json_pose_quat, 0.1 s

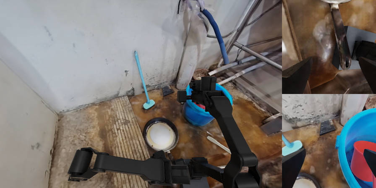R 351 -299 276, 76 3 -65, 4 -100 -1, 86. L -2 -156 100, 18 -38 -91, 18 -89 41, 69. Camera -95 -11 796, 65 -1 -76, -1 -100 0
{"right": {"position": [0.351, -0.299, 0.276], "rotation": [0.011, -0.907, -0.017, -0.420], "gripper": 0.086}, "left": {"position": [-0.002, -0.156, 0.100], "rotation": [0.203, 0.971, 0.107, 0.072], "gripper": 0.069}}

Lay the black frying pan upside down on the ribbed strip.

{"right": {"position": [0.351, -0.299, 0.277]}, "left": {"position": [-0.008, -0.159, 0.098], "rotation": [0.204, 0.970, 0.113, 0.069], "gripper": 0.066}}
